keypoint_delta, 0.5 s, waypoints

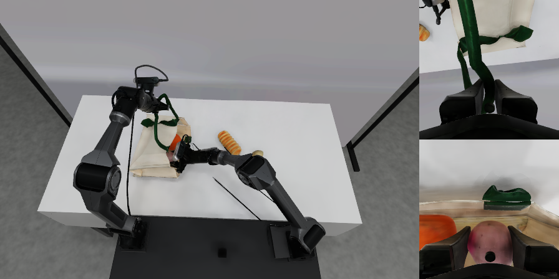R -169 1036 530, -85 49 19, -23 -1 -97, 48. L -203 763 612, 10 86 51, -98 0 20, 14. Camera 1087, 1 85 52, 100 -1 0

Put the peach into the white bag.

R486509504504504499503504508 L501500500512500497484500503
